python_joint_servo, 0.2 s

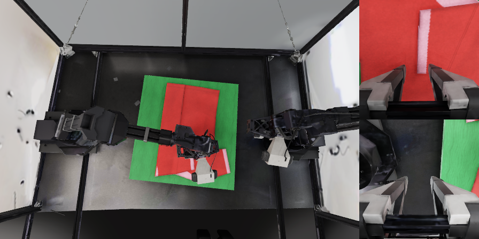R joints 4 -36 38 -1 87 -79, -16 -285 208, 0 0 -100, 10 99 0, 32. L joints -8 39 -33 0 89 73, -76 -49 108, 1 9 -100, -15 99 9, 32. Camera -148 14 962, 23 0 -97, 3 -100 1
right.servo_j([0.075, -0.622, 0.656, -0.012, 1.524, -1.371])
right.gripper.move(0.032)
left.servo_j([-0.147, 0.689, -0.577, -0.004, 1.555, 1.280])
left.gripper.move(0.032)

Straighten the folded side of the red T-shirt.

right.gripper.move(0.033)
left.gripper.move(0.033)
